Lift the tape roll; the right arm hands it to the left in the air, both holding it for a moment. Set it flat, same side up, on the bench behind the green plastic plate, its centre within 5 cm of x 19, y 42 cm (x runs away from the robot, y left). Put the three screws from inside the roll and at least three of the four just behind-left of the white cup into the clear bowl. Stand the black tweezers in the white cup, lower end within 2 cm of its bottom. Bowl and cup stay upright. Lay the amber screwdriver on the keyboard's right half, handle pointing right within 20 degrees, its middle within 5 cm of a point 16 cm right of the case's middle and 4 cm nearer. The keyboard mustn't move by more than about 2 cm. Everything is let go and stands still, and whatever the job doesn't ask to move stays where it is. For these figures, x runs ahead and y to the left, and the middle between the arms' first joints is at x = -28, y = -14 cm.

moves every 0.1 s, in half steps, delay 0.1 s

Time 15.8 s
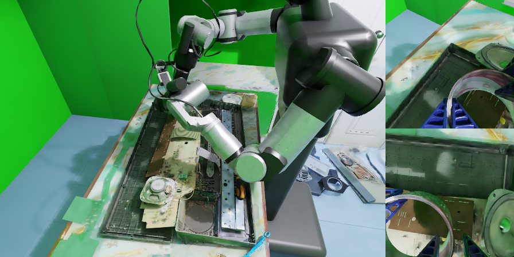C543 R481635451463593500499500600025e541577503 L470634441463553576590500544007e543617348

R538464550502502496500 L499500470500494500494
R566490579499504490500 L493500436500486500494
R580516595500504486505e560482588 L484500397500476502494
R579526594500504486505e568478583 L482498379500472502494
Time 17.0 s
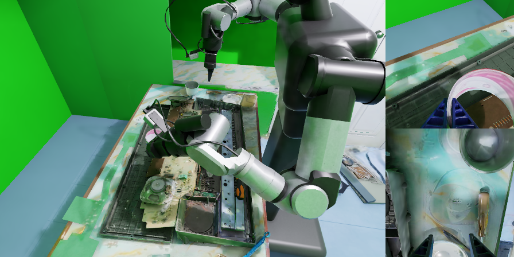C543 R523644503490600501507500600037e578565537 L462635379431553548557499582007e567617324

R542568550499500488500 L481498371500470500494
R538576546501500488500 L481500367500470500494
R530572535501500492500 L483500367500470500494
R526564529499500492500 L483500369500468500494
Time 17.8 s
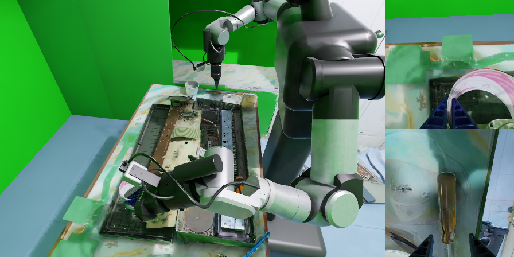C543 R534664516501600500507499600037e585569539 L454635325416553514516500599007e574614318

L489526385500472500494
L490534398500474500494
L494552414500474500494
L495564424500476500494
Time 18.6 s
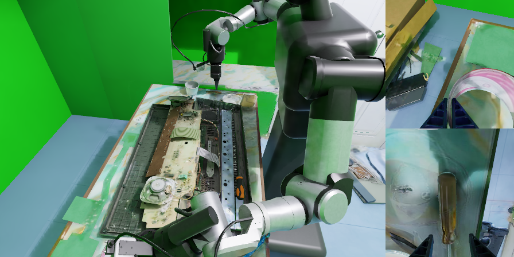C543 R534664516500600500507500600037e585569539 L452653290417553485482500598007e572617321

L498496498
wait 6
R500512500 L500518500
R500522500 L500536500
R506528497 L502548504
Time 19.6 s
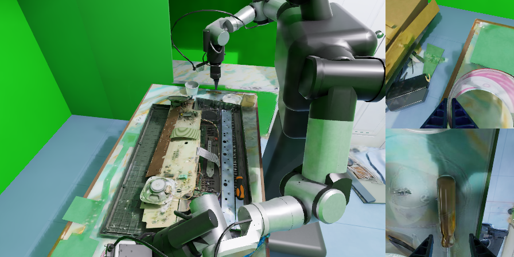C543 R534666516500600501507499600037e585570539 L451654289416552484481501598007e571617322

R506528497 L500546504
R506528497 L500538504
R504526498 L503532506
R504516500500500500463 L501518506502500500522
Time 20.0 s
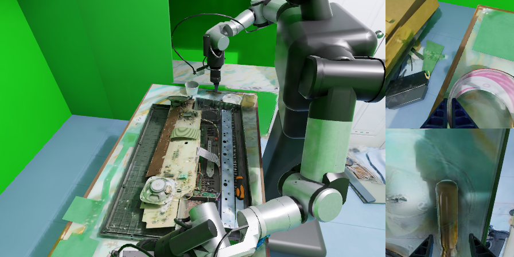C543 R534671516500600500507500600037e584573538 L452662289416552484481501598007e571618323

R504506500500500500463 L501508506502500500522
R504502500500500500477 L498502504500502500516
R504502500500500498485 L500502504
R504500500500500498485 L500504502
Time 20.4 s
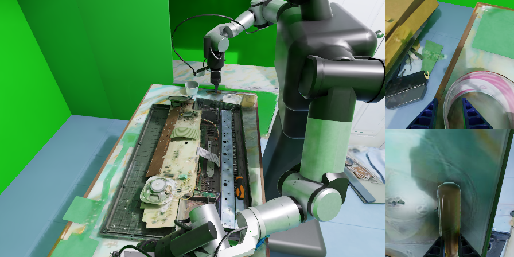C543 R534672516499600500507500600015e584573538 L451663289416552484481500598027e571618324

R504500500500500498485 L500504502
hold
hold
hold
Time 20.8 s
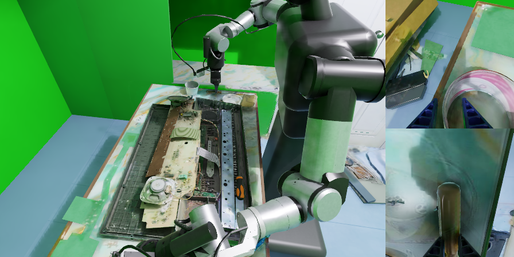C543 R535672516500600500507500600015e584573538 L451664289416553484482500598027e571618323

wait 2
R500472500 L508474503
R500442500 L515448504
R494420481502522504490 L529412509500500498500
R499416458500546504490 L544394515500502496500
R503440437500558504490 L558392528499508494500
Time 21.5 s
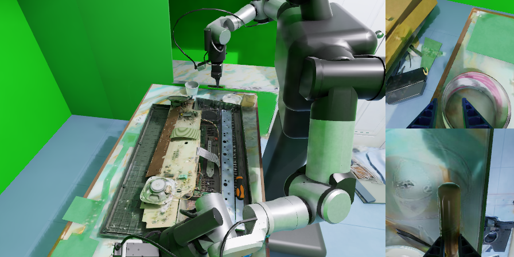C543 R536661513502600501521499598015e585568539 L456652291418555485482499598027e575617321

R504466433502568504490 L571408538501512490500
R506480417498570502490 L562428533499510490500
R506484411498570504490 L547444525499508492500
R506488397500568504490e466550484 L524470513
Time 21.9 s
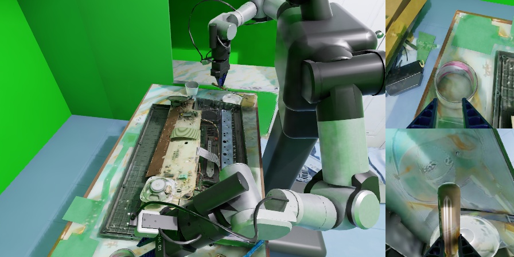C543 R539654498501600501569499573015e583568538 L469636298421561491489500599027e583612315

R507492382500568502490e451568474 L506488499
R503496371498564502490
R503498369498560504490
R503500369498554504490
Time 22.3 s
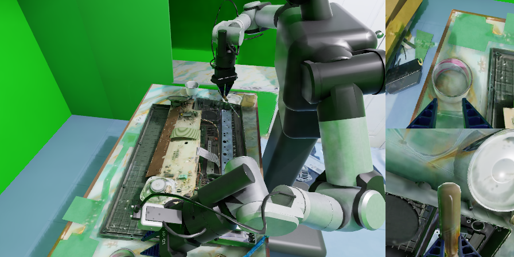C543 R540653474501600501596499527015e572580532 L471633299421561492490500600027e584611314

R503502371498552502490
R501518407498536502490e436528437
R500532446500518500490e464506464
R498522480502508500490
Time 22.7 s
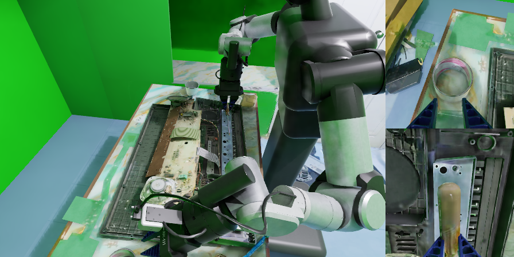C543 R541656452501600500600499494015e558591519 L471633299422562492490500600027e584611314

R497506490
R494498499
R496498496
R496498496
R496498496
R498498498
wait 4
R498518500500502500490
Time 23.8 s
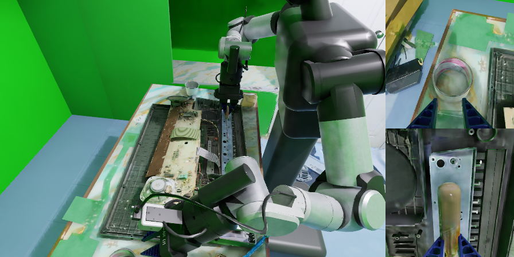C543 R541658450501600501600499492015e557591517 L471633299422562492490500600027e584611314

R496534500500506500490
R504538502
R504532500e500496502
R504518500500500498517e496490502
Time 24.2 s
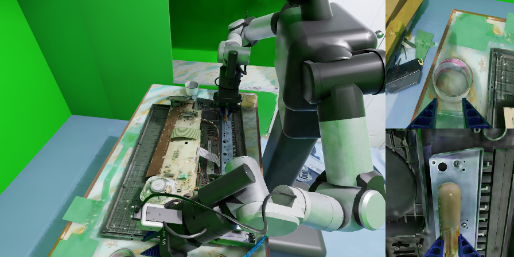C543 R540663450500600500599500490015e558593517 L471633299422562492490500600027e584611314

R501506506502500500517
R502502504502500500514
hold
hold
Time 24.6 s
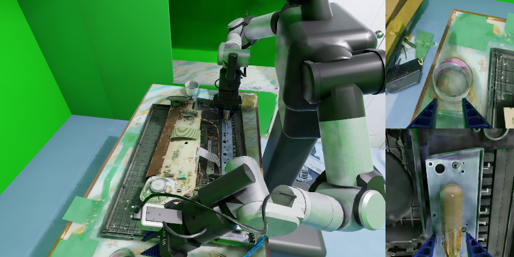C543 R541665450500600500599500489031e557592517 L471633299422562492490500600027e584611314

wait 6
R500470500
R500440500
R482428538
R471432578
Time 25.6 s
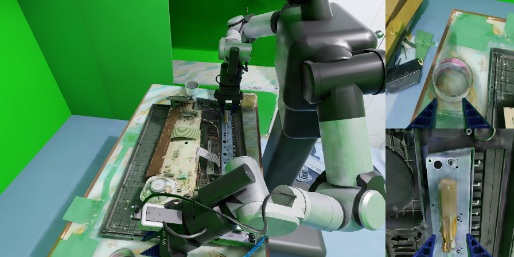C543 R541657452501600501600499490032e557588518 L471633299422562492490500600027e584611314

R460460607498502502493e559422576
R457486620498502502493e575434570
R461500629502506500492
R462500627500506500495
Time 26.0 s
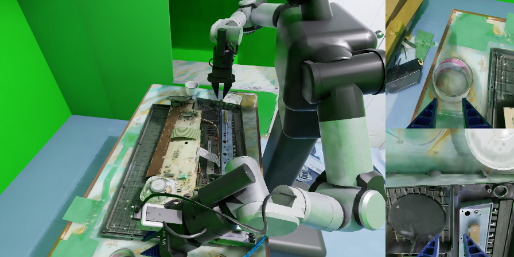C543 R534650474500600500600500492025e568574531 L471633299422562492490500600027e584611314

R465512619500506500493
R467526613500506500495
R477548583
R483566562502506500500
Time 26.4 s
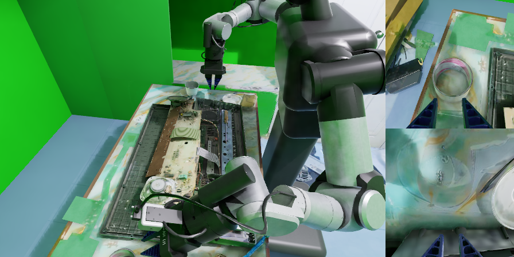C543 R527654496500600500600500491017e578569537 L471633299422562492490500600027e584611314

R494572539
R497568529
R498538516
R501512508e506514499
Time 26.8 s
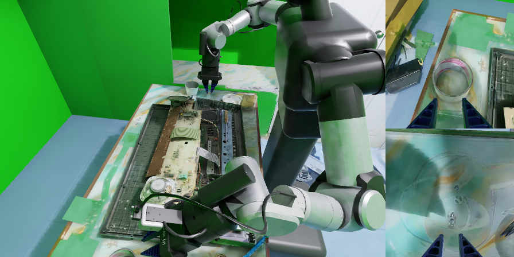C543 R525667504500600501599500489017e579574536 L471633299422562492490500600027e584611314

Re506510499
hold
hold
hold
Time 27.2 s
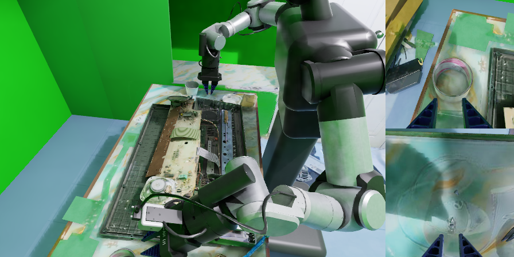C543 R525668505500600501599500489017e579576536 L471633299422562492490500600027e584611314

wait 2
R500512500
R502522498
R504528496
R504530498
R502518498500500500483
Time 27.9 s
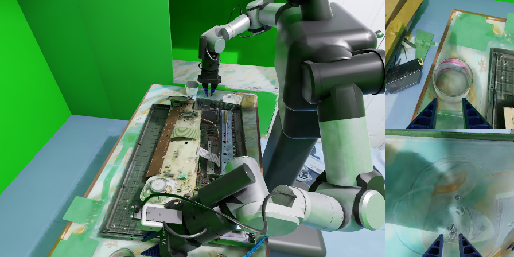C543 R524672504500600501599500489017e579578536 L471633299422562492490500600027e584611314

R502506500500500500483
R502502500500500500495
hold
hold
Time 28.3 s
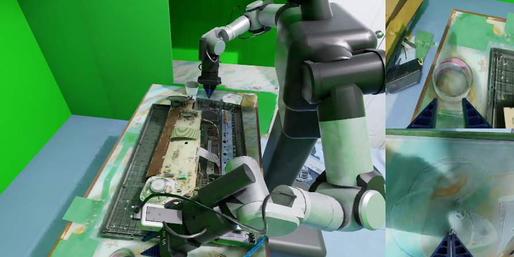C543 R524673504500600501599500489004e579578536 L471633299422562492490500600027e584611314

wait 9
R512474497498496498497
R519446494498494498497
R558444481500480502497
R599458466500468502497
R614490463500466498497
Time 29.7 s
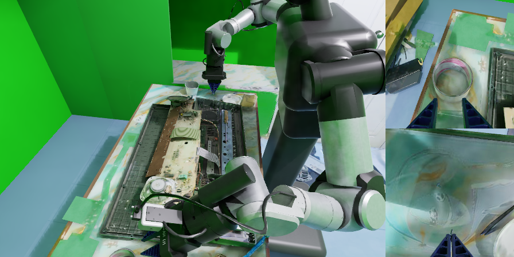C543 R533664502500600500600500499004e584571538 L471633299422562492490500600027e584611314

R601510464498470500497
R577534473498478498497
R552548484500486498497
R525532489500494498497
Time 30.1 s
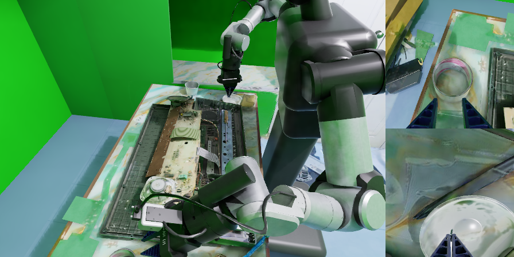C543 R550668497499600500598501518004e592566540 L471633299422562492490500600027e584611314

R511510493e506516499
hold
hold
hold
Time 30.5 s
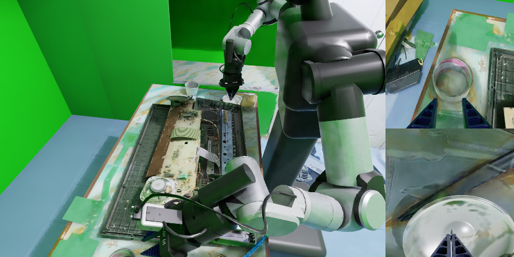C543 R553670495500600500598500519004e593570540 L471633299422562492490500600027e584611314

hold
R500498502500500500514
R500498500500500500514
R500498500500500500510
R500496500
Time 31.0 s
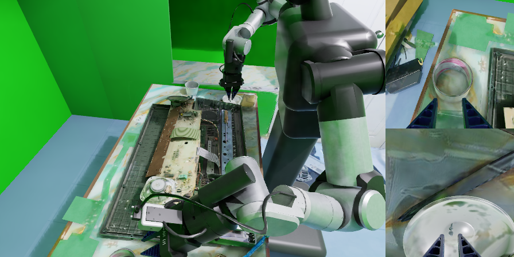C543 R552670496500600500598500519016e593569540 L471633299422562492490500600027e584611314

R489474507500496500500
R478452517500490500500
R437462544500480502500
R407480565500472502500
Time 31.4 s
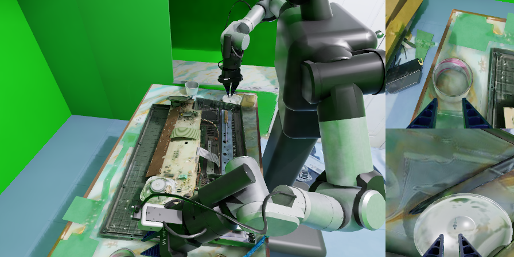C543 R549665498501600499597499526017e592566540 L471633299422562492490500600027e584611314

R399496568500474502500
R408504561500476502500
R435522544500484502500
R457536531500492500500
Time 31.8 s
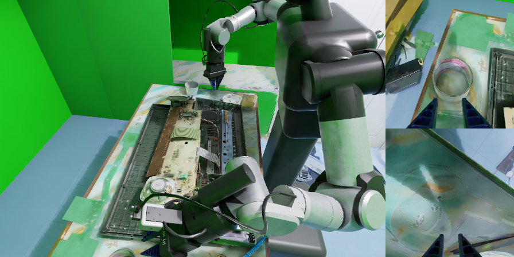C543 R531665511500600500589500545017e585570539 L471633299422562492490500600027e584611314

R483526514
R494508505
R498500500
hold
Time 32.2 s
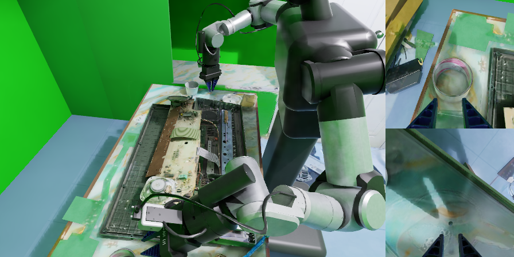C543 R527668513500600499588500547017e582574537 L471633299422562492490500600027e584611314

R500510500
R500520500
R502526500
R502526500
R502516500500500500483
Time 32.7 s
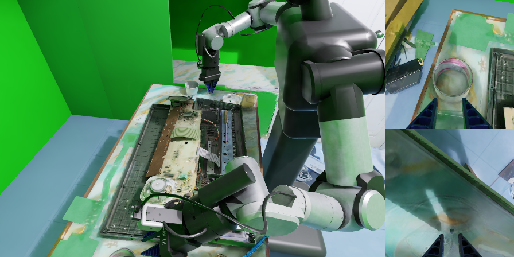C543 R527672513500600500588500547017e581576537 L471633299422562492490500600027e584611314

R502506500500500500483
R502502500500500500495
hold
hold
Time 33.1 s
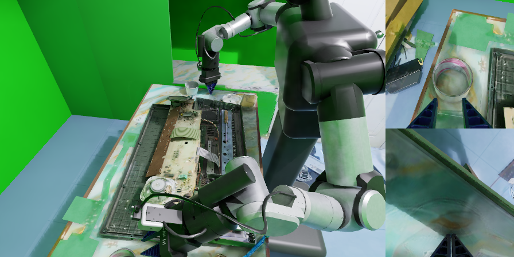C543 R527673513500600500588500547004e581576537 L471633299422562492490500600027e584611314

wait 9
R506480497500496500497
R509458493
R533448472500486500497
R557450449500476502497
R579472432500470500497
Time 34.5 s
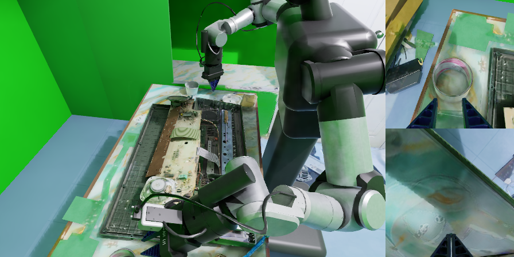C543 R532665510500600500585500553004e584572538 L471633299422562492490500600027e584611314

R582492428500468500497
R575510437498472498497
R564520448498478498497
R544532467500486500497
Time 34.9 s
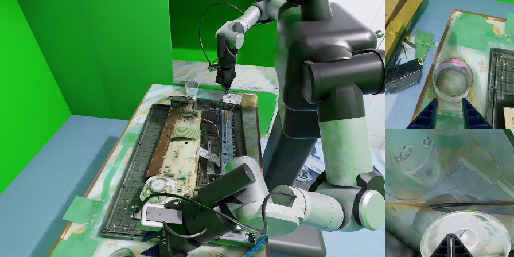C543 R547665497500600500572500569004e588569540 L471633299422562492490500600027e584611314

R529542474500490500497
R515526488
R507508493
Re506508499
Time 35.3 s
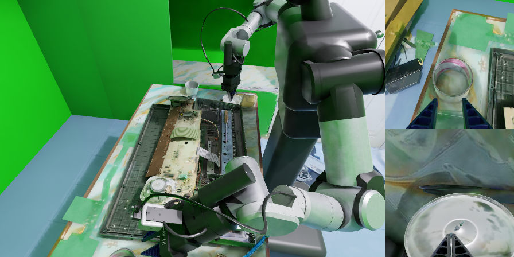C543 R552670493500600500568500573004e589573539 L471633299422562492490500600027e584611314

hold
hold
hold
hold
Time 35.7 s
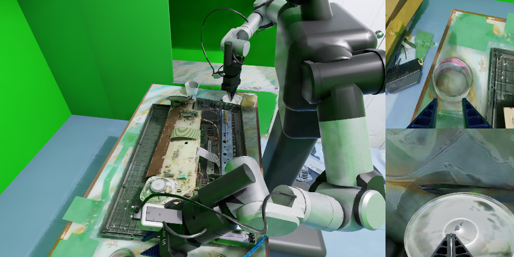C543 R552671493500600500568500573004e589574539 L471633299422562492490500600027e584611314

R500498500500500500514
R500498500500500500514
R500498500500500500510
R502496500
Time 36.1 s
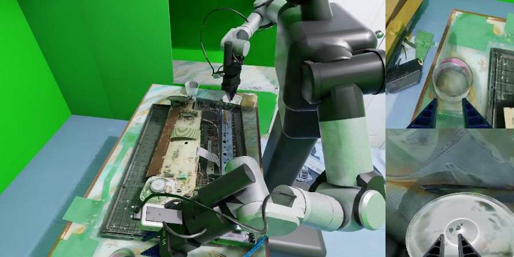C543 R552670493500600500568500573016e589573539 L471633299422562492490500600027e584611314

R496468500500494498500
R490440501500490498500
R438432505500480504500
R404438507500472502500
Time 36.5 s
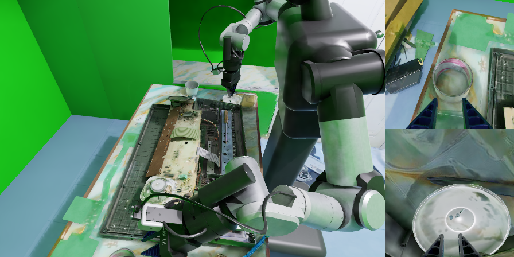C543 R550663493501600500563499578017e587571539 L471633299422562492490500600027e584611314

R372464507500472504500
R362488506500472504500
R366498505500472500500
R366500507500474500500
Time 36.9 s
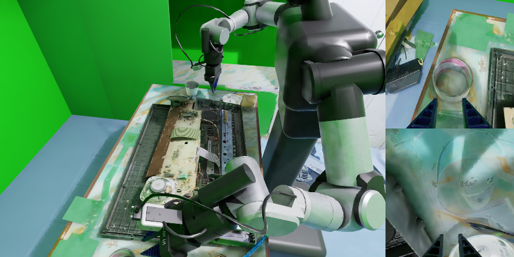C543 R525657494500600500542500591017e572575533 L471633299422562492490500600027e584611314

R368502509500474500500
R372506511500474500500
R402526509500480500500
R430544508502484500500
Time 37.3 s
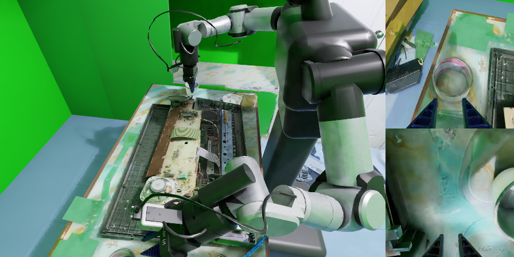C543 R499658495500600499522501598017e554579520 L471633299422562492490500600027e584611314

R460558505502488500500
R476560503500492500500
R493536505
R500512502
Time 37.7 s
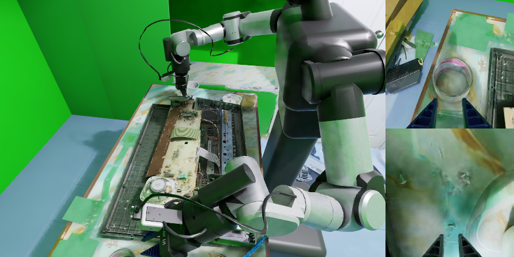C543 R491669496500600500512500599017e548583511 L471633299422562492490500600027e584611314

hold
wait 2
R500502500500482502500
R502502500498464504500
R504504504499450506500
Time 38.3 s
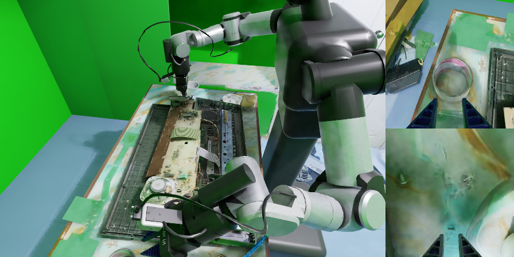C543 R491670496499600499503501600017e548584511 L471633299422562492490500600027e584611314

R504504504499442508500
R506506501499442508500
R506508501499444508500
R504516502500462504500
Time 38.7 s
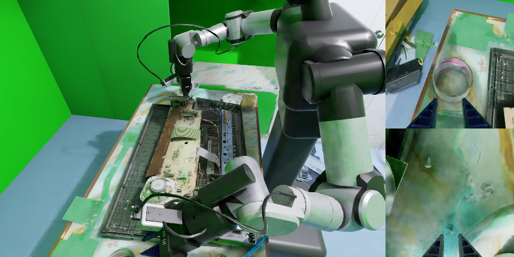C543 R491670496494600496462501592017e551584515 L471633299422562492490500600027e584611314

R504522502500480502500
R502516498500492500483
R502506500500500498483
R502502502500500500494
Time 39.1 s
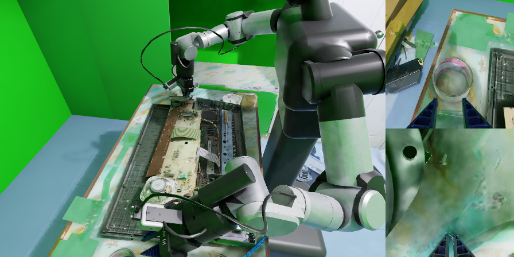C543 R491673496493600495449500586007e553585516 L471633299422562492490500600027e584611314

R502500502500500500494
R502500502500500500494
hold
hold
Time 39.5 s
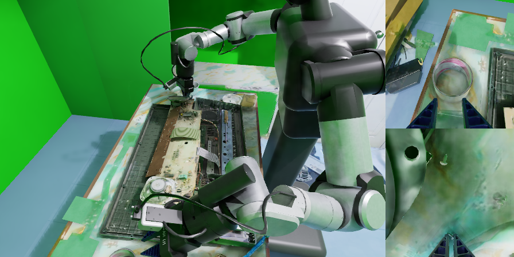C543 R492673496492600495449500586007e553584517 L471633299422562492490500600027e584611314

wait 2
R506474499500502498494
R508448501
R526420499500506500494
R550410496502510500494
R584442494502508498494
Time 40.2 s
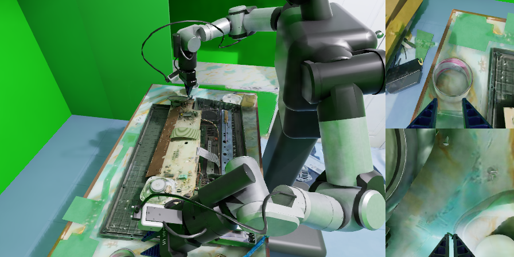C543 R497662497494600497454500589007e556579522 L471633299422562492490500600027e584611314

R610478493500508498494
R627498497502510496494
R624498494500510496494
R622498494500508496494e577484537
